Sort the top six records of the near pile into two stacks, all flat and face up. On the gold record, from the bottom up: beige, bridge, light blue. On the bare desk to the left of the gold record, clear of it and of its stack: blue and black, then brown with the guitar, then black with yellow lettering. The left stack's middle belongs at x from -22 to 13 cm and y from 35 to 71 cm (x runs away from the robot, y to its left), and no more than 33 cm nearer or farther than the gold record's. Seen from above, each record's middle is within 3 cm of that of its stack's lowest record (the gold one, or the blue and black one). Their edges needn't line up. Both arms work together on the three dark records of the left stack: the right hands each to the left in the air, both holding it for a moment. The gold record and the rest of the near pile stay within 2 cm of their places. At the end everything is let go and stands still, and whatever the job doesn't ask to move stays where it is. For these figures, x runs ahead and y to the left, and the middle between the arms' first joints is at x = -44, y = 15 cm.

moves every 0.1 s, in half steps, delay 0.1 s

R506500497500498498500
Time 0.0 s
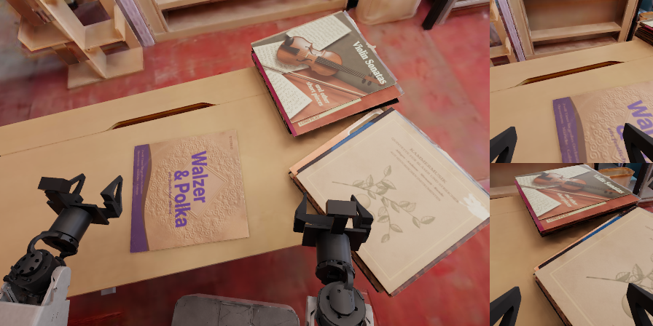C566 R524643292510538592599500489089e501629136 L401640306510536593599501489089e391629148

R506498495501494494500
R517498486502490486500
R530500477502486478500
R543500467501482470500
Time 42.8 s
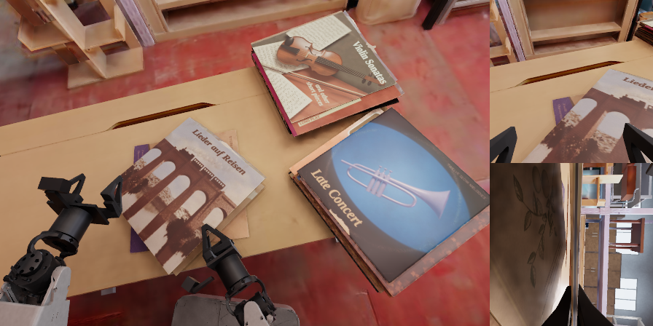C566 R455665283444512582494401511004e512629137 L401640306510536593599501489089e391629148

R499496508502500500497
R499496508
R497494506
R497498506502502502497
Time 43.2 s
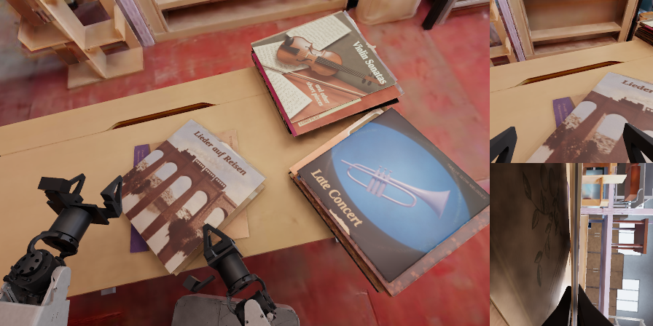C566 R456667283444514582493401512004e512630138 L401640306510536593599501489089e391629148

R498496504
R496492504
R498492502
R498494502
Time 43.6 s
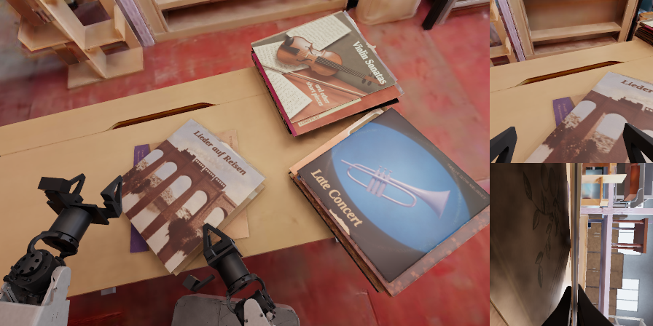C566 R455667284445514582493401512004e512630138 L401640306510536593599501489089e391629148

R498494504
R498492504
R498494502
R498494502
R500494502
R500494502
R500496502
R500496502
R500496502
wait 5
R498500502498500496540
R496502502493500495540
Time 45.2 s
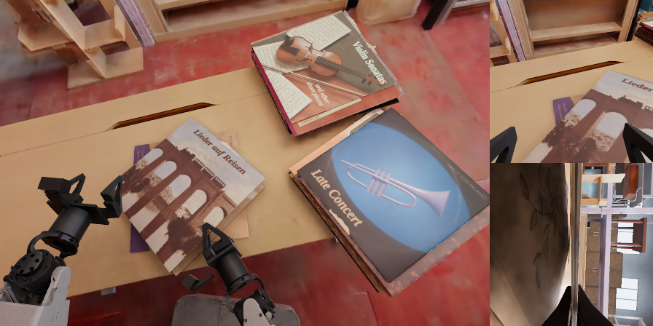C566 R455667284445513582494401511008e512630138 L401640306510536593599501489089e391629148

R496504504487500491540
R496508502485498492540
R494508505485498490540
R494510505483500488531 Le486500501
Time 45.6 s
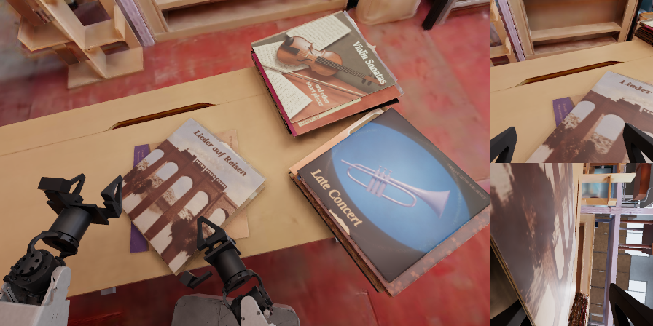C566 R455666285446521581489402518068e511630139 L401640306510536593599501489089e391629148

R493508507481500488514 Le484500502
R491506507481500488500
R493506507481500488500
R492504505481500488500
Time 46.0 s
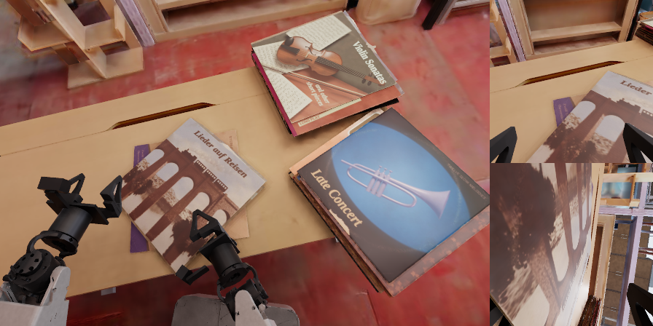C566 R454668287448535578481406530089e508631140 L401640307510536593599501489089e389629148

R501506492483498488500
R510506479483498490500
R522510463485500492500
R527512453489500493500
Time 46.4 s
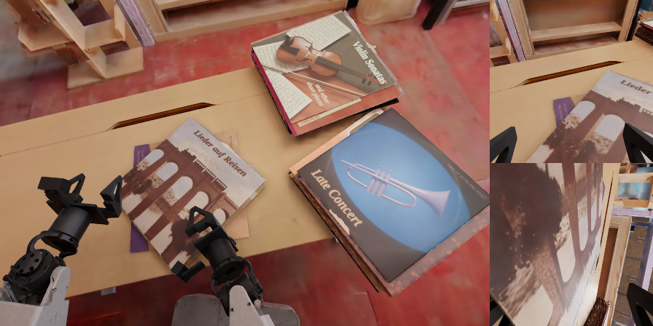C566 R453666287450545574475411538089e507631141 L401640307510536593599501489089e389629148

R526510459496498498500
R527506473500498500500
R544494475506500503500 L502500498502502502500
R559484472511500507500 L503502494502502504500
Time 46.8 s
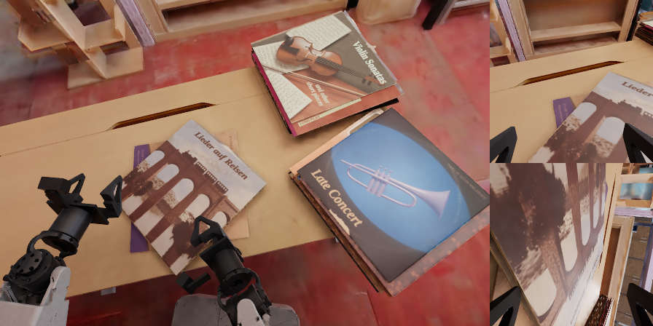C566 R457664282450544574477410537090e510629136 L401640307510536593599501489089e389629148

R549502469e551480470 L501502494
R550524458498498498500e553476468 L503504490505504508500
R556522456500500500500 L507504487507506509500
R569520452500500500500 L508506483507508511500
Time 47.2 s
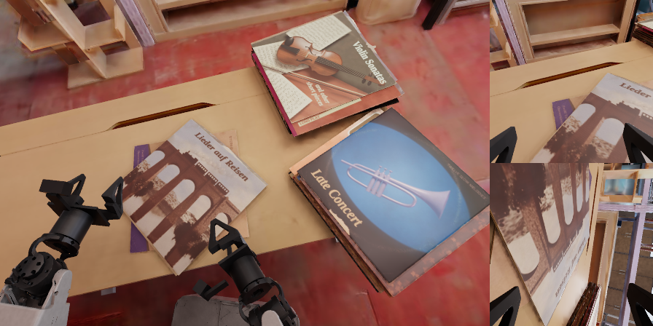C566 R467660279448535578482406530090e518626131 L402639306511533594599504487089e387628146

R575528448498500496500 L508510477509510513500
R571528448498500498500 L509510475512512517500
R567524451 L509514473512512519500
R544524461e544470475 L508510481507508511500
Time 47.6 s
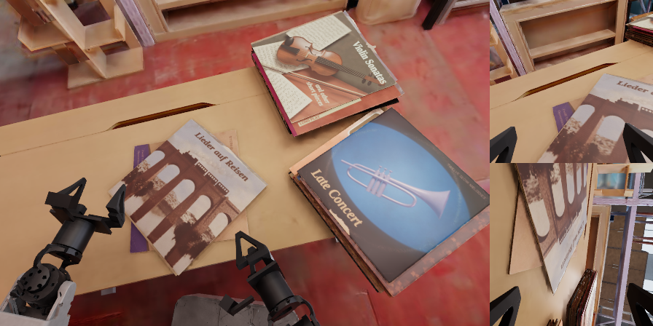C566 R481660272449531580484405527090e526620124 L404640302514527595597515482089e381625143

R546522461496500498500e548470477 L508510481507508511500
R558518460500500500500 L510506479512510515500
R567524453498500498500 L513508472514512519500
R552530460494500497500 L506512477507508513500
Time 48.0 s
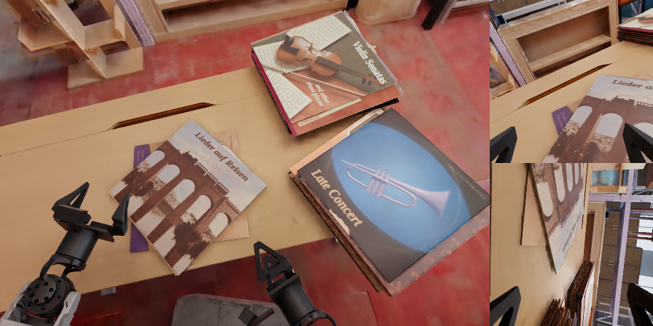C566 R491660267450528582486404524090e533615119 L406640299518521596594525477089e376623140

R546528461496500498500 L508512479507508513500
R554522458 L510508479512510515500
R567524451496500498500e550456475 L513508474512514517500
R554528460496500496500e544464483 L506512479505510512500e467484493
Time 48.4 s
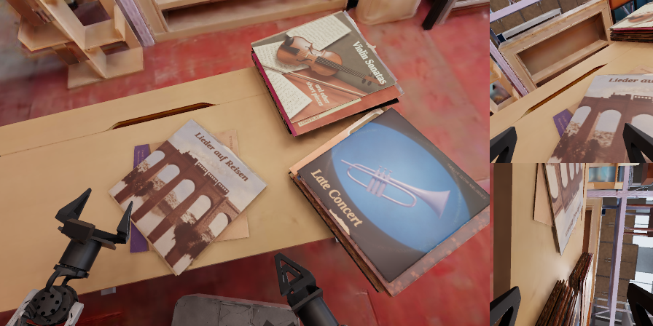C566 R501661261450525583488403522090e538609115 L408641295522515596589536474089e371620137

R548526463 L506510479507508513500
R558522462498500498500 L512506479512510517500
R568522455498502500500 L515508472514512519500
R552528460494502499500 L508512479507508511500
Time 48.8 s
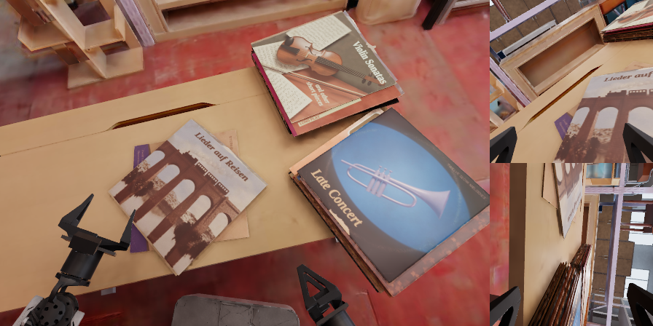C566 R512661256451522584489402519090e544604112 L410642291527511596583547471089e366617136

R548528461494500499500 L506512479507508511500
R554520460 L512506479512512515500
R568520455498500500500 L515506474514514519500
R556526464 L508510479507508513500
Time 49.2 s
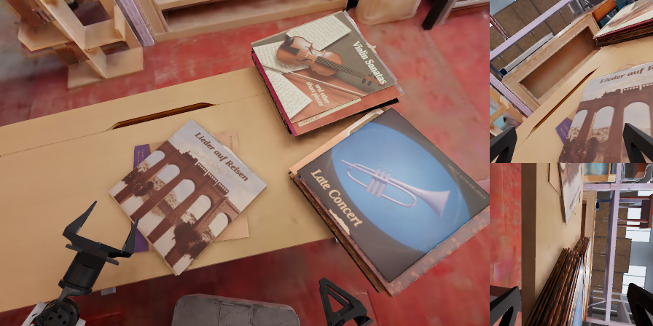C566 R522662250451520585491402517090e547599109 L412643287533506594577557470089e362615135

R548526463494500499500 L508510479507508511500e470486501
R554522460496500500500e499484486 L512508477512510515500e464486504
R568520455498502500500e496484484 L515510472514514519500
R556526464496504496500 L506510481507510513500
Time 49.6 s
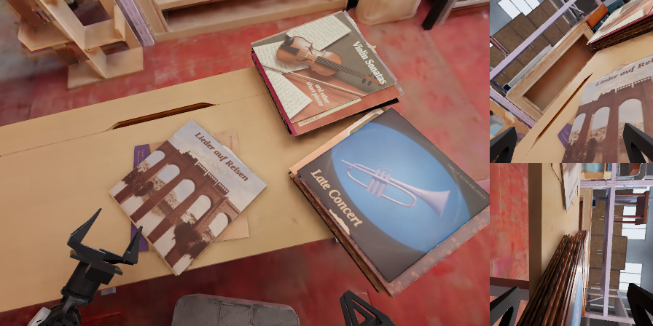C566 R533662245451517586492401515090e550595107 L414644283538503593569566470089e356613135

R544524463 L508510481507510511500
R550522458496498500500e489494489 L512506477512512515500
R568520455498500500500e485498490 L515508472514512519500
R557524468496504498500 L510510479507508511500
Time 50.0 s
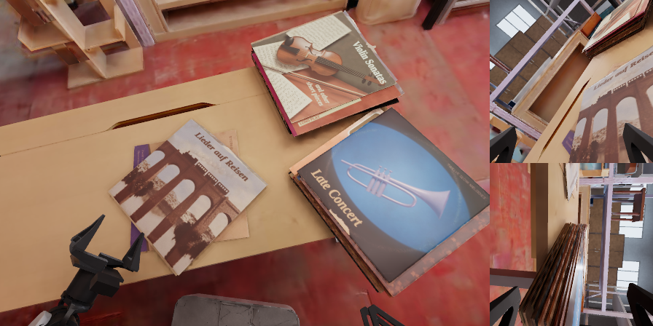C566 R544663239452515586493401513090e549593106 L416645280544499590560575471089e352611136

R548524481496504500500 L510510477509510513500e469486509
R555526486e495514509 L513508472514512517500e459484514
R567526489496504498500e495518513 L513510472512514521500
R570524515498508496500 L509512475512514517500
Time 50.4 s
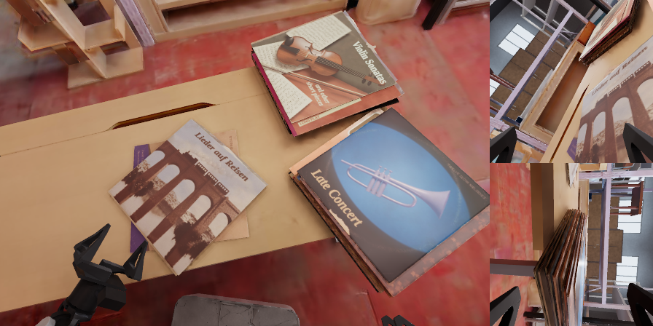C566 R555666236454514587495401513090e548595106 L419646275550497586550583474089e347608137

R560524532498506498500 L513510472514514517500
R557528542496504498500 L517512470512514519500
R563526548496506496500 L513510472512512519500
R564524550496506496500 L511508473514512519500e460482520
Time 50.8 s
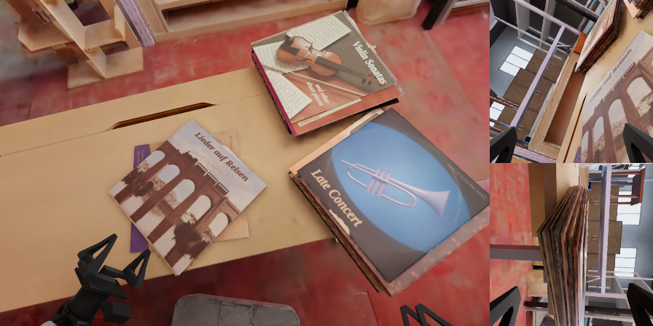C566 R565669242458513590496401512090e549601112 L422647271558496581537590478089e342606139

R562524552496506498500 L513510470514514519500e456482525
R542518532496504498500 L508510481507510513500
R534516539496504496500 L506508483512510515500
R533520549494504497500 L513508474516512518500
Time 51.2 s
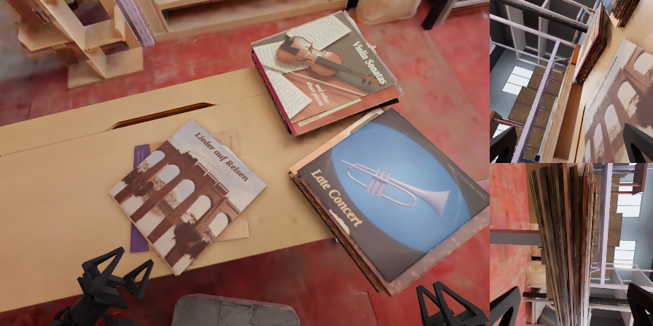C566 R575670251462512592496401511090e553606121 L424649265565496576526595483089e336603142

R529522543494502497500e537506540 L513508474514512519500e466486524
R517508550e540502540 L510508477512512517500e459482531
R509506547496498496500 L510506477514514519500
R506512542494500497500 L510504483514512517500
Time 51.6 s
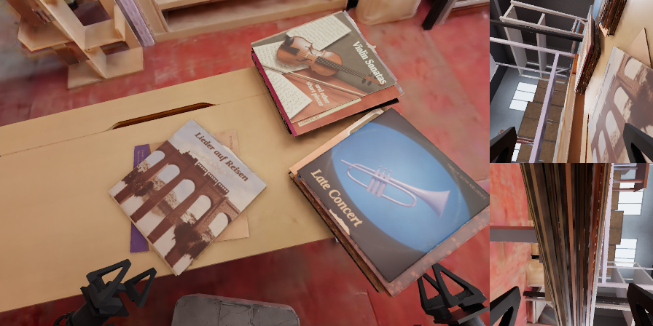C566 R578672260463513592496401512090e557608127 L427650260571497570513599490089e331601144

R506508540 L507504487509508511500
R501512528e522498522 L507502489507506509500e476490525
R504514520e526492519 L505502491507504507500e473490529
R505514513494498497500 L503502494507506507500
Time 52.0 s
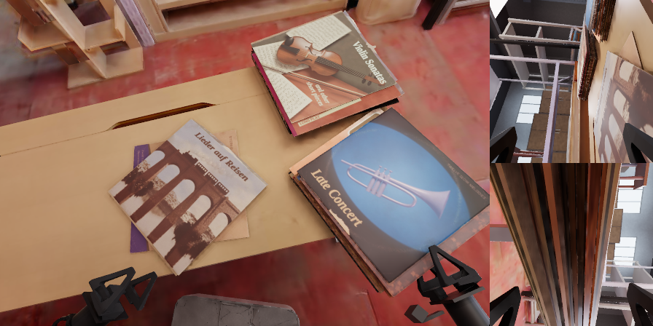C566 R577672268463512592497401512090e558611132 L429651257575499566505600496089e327599147

R509512513496500496500 L502500500505504506500
R509508513 L502500500504502504500
R505510512e517494510 L502500498504502504500e484494520
R505514508494500497500e519492510 L504502496504502504500e480492524
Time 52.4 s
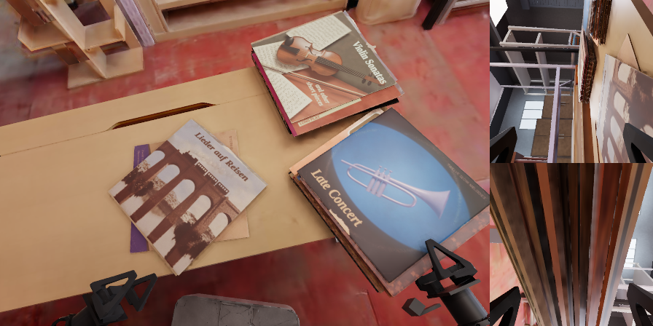C566 R577672271463511592497401511090e561611135 L429651256576499565502600499089e324598150

R505514508492498497500 L504500496503504506500
R509510505494500497500 L498498504
R510508501
R508512495
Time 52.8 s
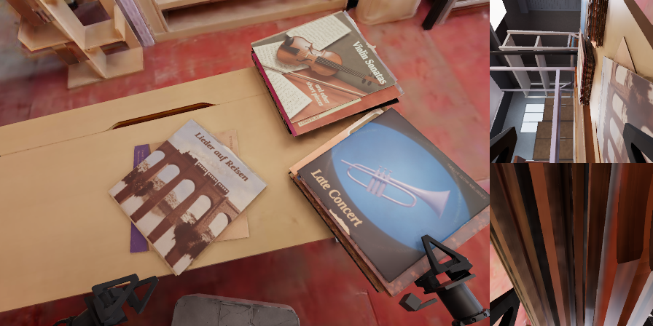C566 R576673273463512592497401512090e562610136 L429652254577500564500600500089e322597153

R507512493
R507512493
R506508495
R506506497
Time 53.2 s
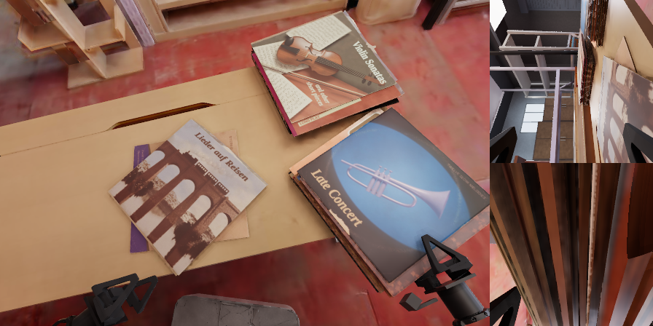C566 R576673273463514592496401513090e562610136 L429652255577500564500600500089e322597153

R502506498
R500504498
hold
hold
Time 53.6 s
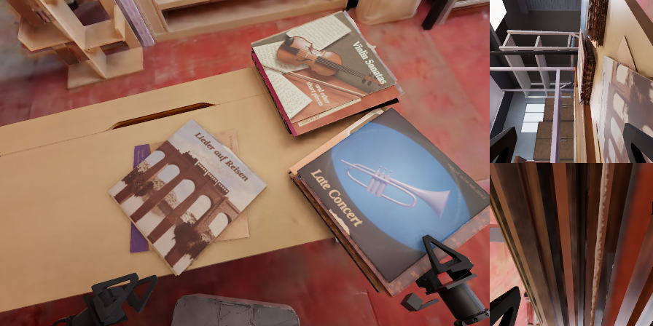C566 R577674273463515592496401514090e563610136 L429652255577500564500600500089e322597153

R502516500
R502532500
R506542499
R502540504
R507530491
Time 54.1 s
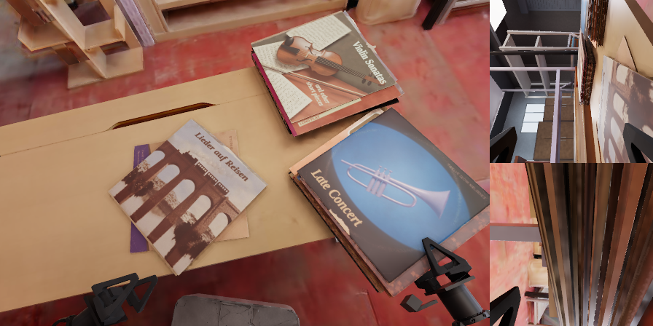C566 R578678273463513592496401512090e563611138 L429652255577500564500600500089e322597153

R512530477
R507528473494500499500e509490493
R504528477494500499500e510490495
R500528484492500497500
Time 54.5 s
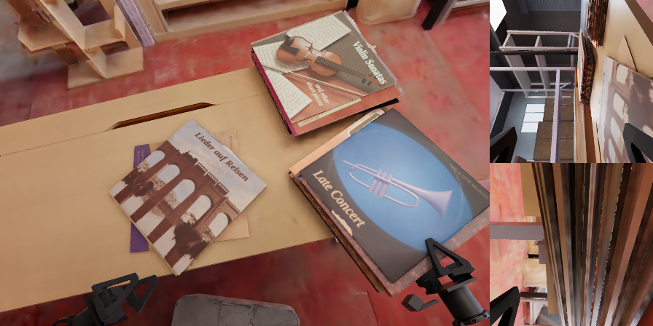C566 R580678272464509593497400509091e563612140 L429652255577500564500600500089e322597153

R500528484492500497500
R500526484492500497500
R500526486492500497500
R500526486492500497500
R500526486492500497500
R502526480492500497500
R505526473492500497500
R507526469492500497500
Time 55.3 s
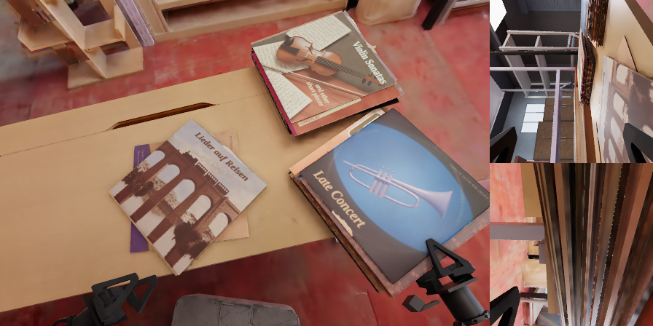C566 R580678272463510592497400509091e564611140 L429652255577500564500600500089e322597153

R505526467492500497500
R505526467492500499500
R504526465492498499500
R505524467492498499500
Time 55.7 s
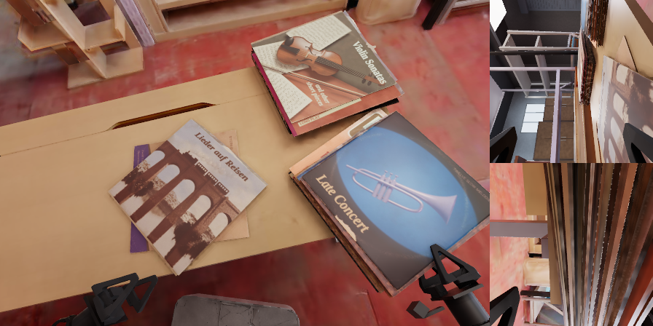C566 R582678269464510593497401510091e565610138 L429652255577500564500600500089e322597153

R505526467492500497500
R505526467492500497500
R503526468494500499500
R503526468494498499500
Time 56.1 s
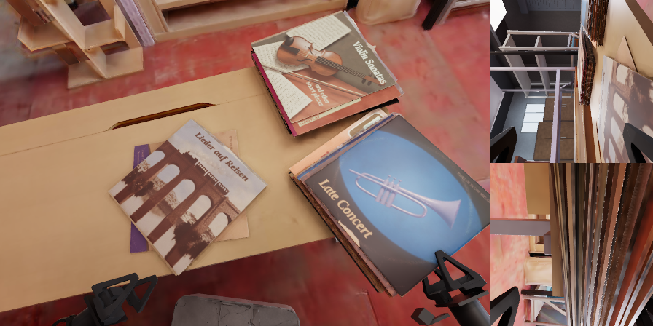C566 R583678266464510593497401510091e565608136 L429652255577500564500600500089e322597153

R503524468492498499500
R502524466492498497500
R502526466492500497500
R503526468492500499500
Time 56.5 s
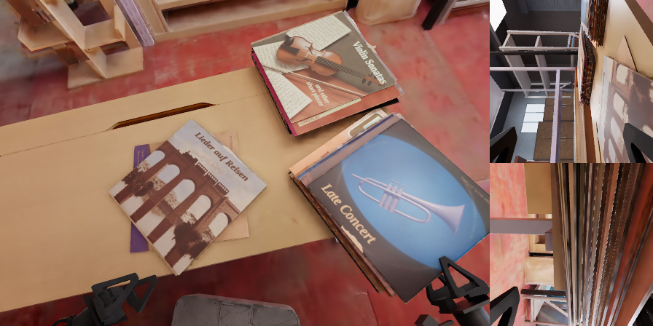C566 R585678262463510593496400509091e566607135 L429652255577500564500600500089e322597153

R501526468492500499500
R502526466492498499500
R502526466492498499500
R502526466492498497500
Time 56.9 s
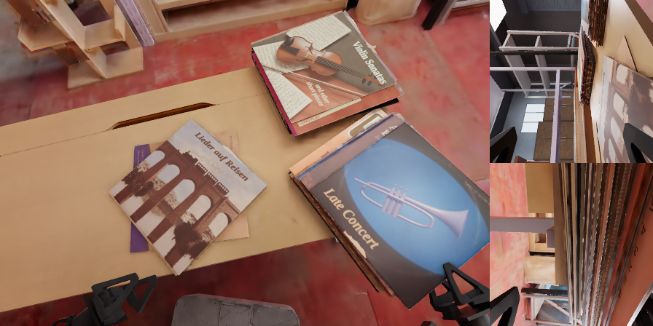C566 R586678259464510593497400509091e566606133 L429652255577500564500600500089e322597153

R503526468492500497500
R503514468492500499500
R501504470492498499500
R497484476494498499500
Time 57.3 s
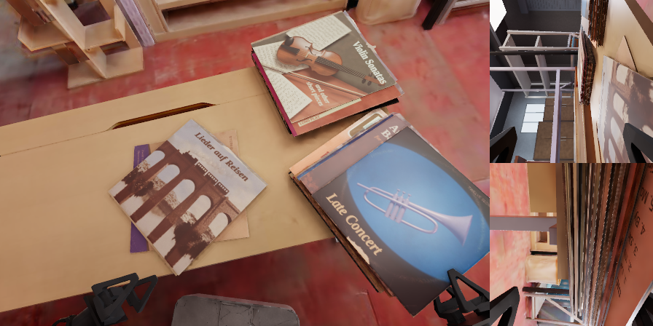C566 R587678256464511593496401510091e566604131 L429652255577500564500600500089e322597153

R494464485e496478466
R494454497507500505500e490492479
R491452507519500510500
R492454515525500511500
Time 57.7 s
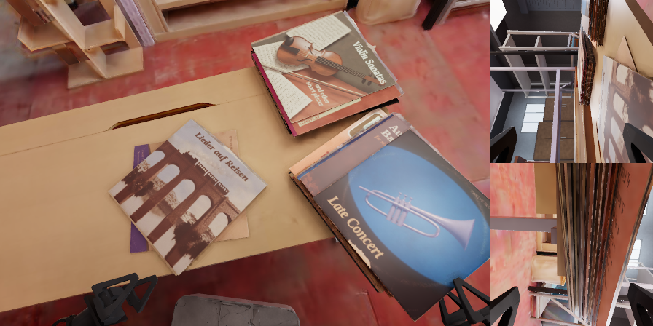C566 R587674252463513592495401512091e566600126 L429652255577500564500600500089e322597153

R490458515523500512500
R495472511515500506500
R497484508508500503500e486512501
R499490506e488510501
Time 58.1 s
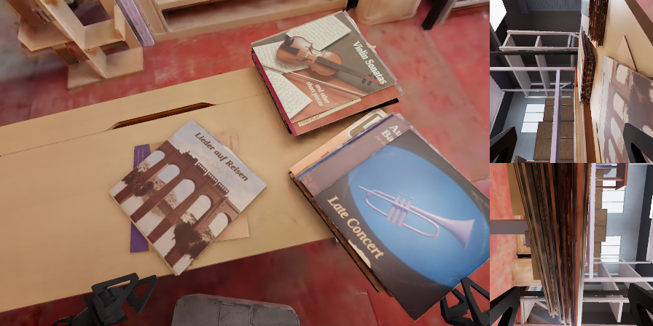C566 R586668254463502593500400502091e565602127 L429652255577500564500600500089e322597153

R496492504
R496490504
R499488506
R498492504
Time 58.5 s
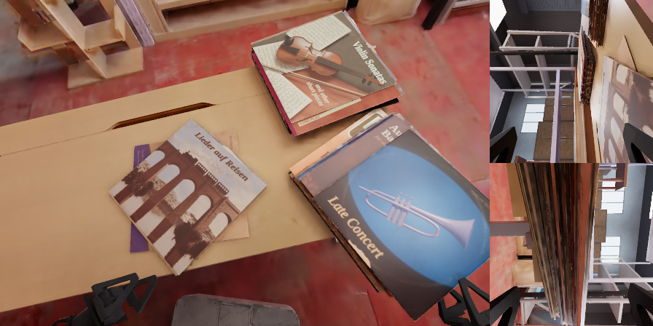C566 R586669253462501593501400501091e564603127 L429652255577500564500600500089e322597153

R500494504
hold
hold
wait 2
R498500500500500500460
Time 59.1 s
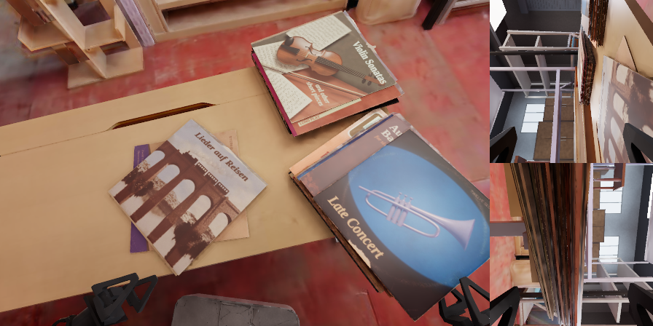C566 R586668254463500593501400500091e564603127 L429652255577500564500600500089e322597153

R498500502500500500460
R498500502500500500460
R498500502500500500460
R498500502500500500460
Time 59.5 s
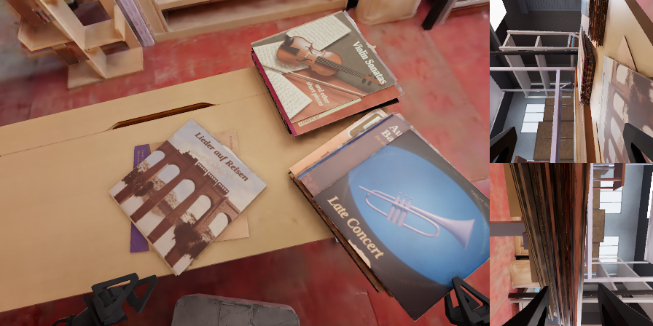C566 R586668254463500593501400500033e563604127 L429652255577500564500600500089e322597153

R500500500500500500475
hold
hold
hold
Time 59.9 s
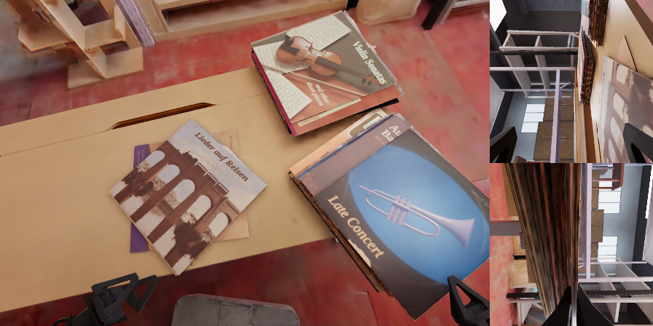C566 R586667255463499593501400500004e563603127 L429652255577500564500600500089e322597153

R500492500
R500482500
R488466499
R480450498 Le488496517
R453450497 Le484494522
R438452499506500503497e462500462
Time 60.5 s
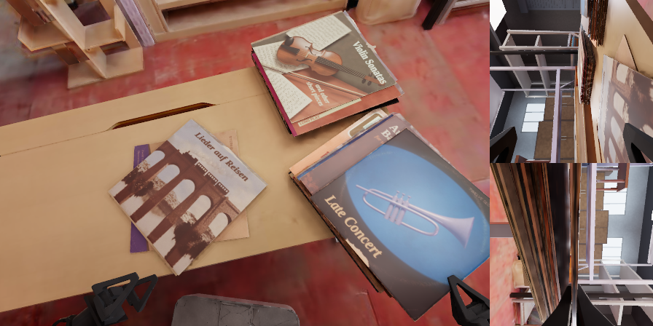C566 R583663255462503592499400503004e563601123 L430652255577500564499600500089e321597154

R443464498504500504497e459508470
R442470500506500503497
R436472501
R430468503506498501497 Le486494522
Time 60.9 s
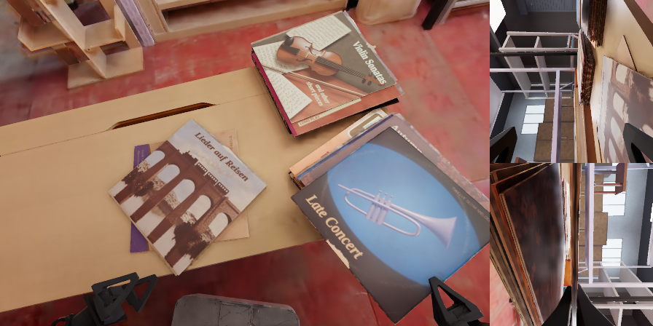C566 R571658254461503592500400503004e556601118 L429652255577501563499600500089e320596156

R426468504504498504497 Le484494524
R426472502e450514479
R428472502506498501497e444518480 L496498504
R426474504508500503497
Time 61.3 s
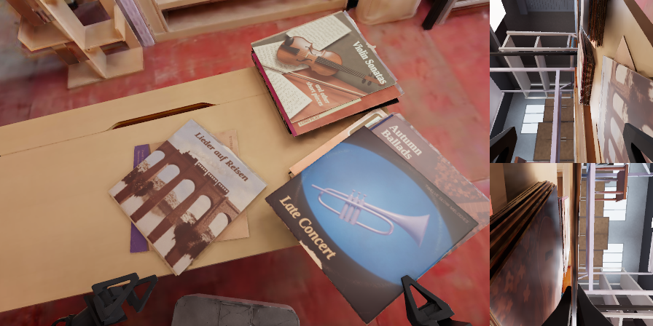C566 R557655254460504591500400504004e550602114 L429652255577501563499600500089e318595158

R424478504506500503497 L502502496
R428476504 Le490496517
R430476503506498501497 Le488496519
R428480504e443516490
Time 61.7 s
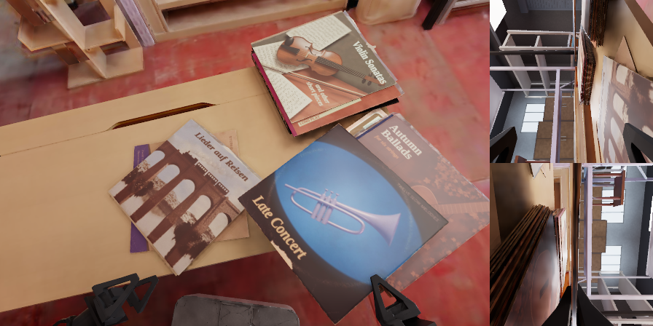C566 R542653255458502591500400503004e541604111 L430652254577500564500600500089e318595159

R428484504e439518490 L496498504
R424480506505500506497 L504500504
R426478506507500505497 L508500503
R430478505506498501497 L511498507
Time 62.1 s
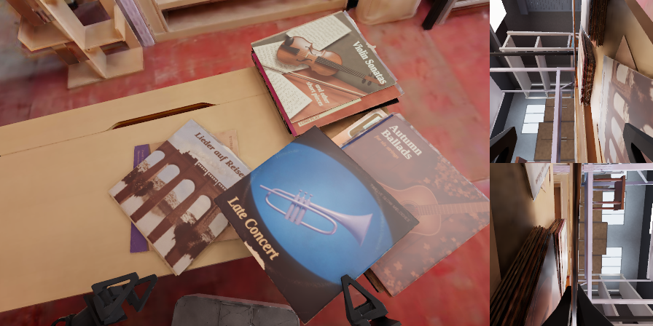C566 R527653255457503590500400503004e532606109 L429652255577500563499600501089e317595160

R434480505506500501497 L517500512
R428482504e449510493 L526498517e512522515
R428482504e449510495 L530496521e516526516
R424480504504500504497 L533496527
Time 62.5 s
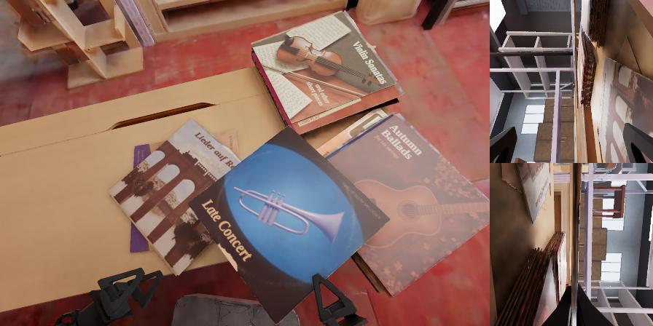C566 R514653255456503590499400503004e526607108 L433652258578501563499600500089e319598162

R426478506506498503497 L535496530
R434480505506498503497 L537494528
R464482506506502503497 L524496518
R469482507 L519498512
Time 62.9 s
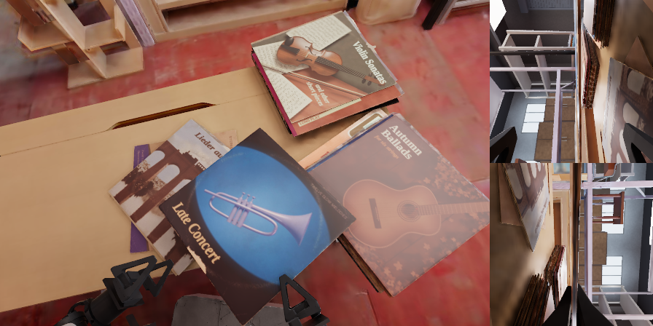C566 R499652255454503589501400503004e519608107 L439650263577500564500600501089e323603164

R469482507 L519502510
R467482508 L521502512
R466480506 L519498512
R477482507504500502497 L515498508
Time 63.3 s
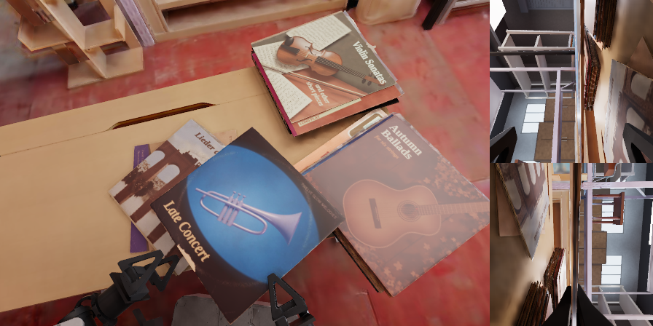C566 R493652255454503589500400503004e516608107 L441650266577500564500600501089e325606165

R485482506e506502501 L513502505
R492482505506500501497e510502503 L510502499
R494482505506500501497 L508502501
R490482505506500501497 L508502501
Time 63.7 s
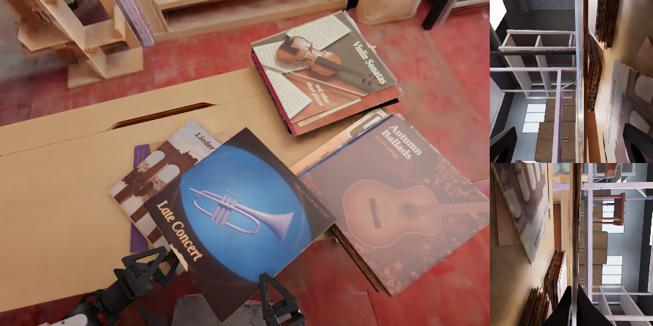C566 R490652256455503589500400504004e515608107 L443650267577500564500600501089e327608166

R485482506506500501497 L510502503
R485484506506500501497 L512500503
R490484505 L510500501
R499484506e512502503 L506500499
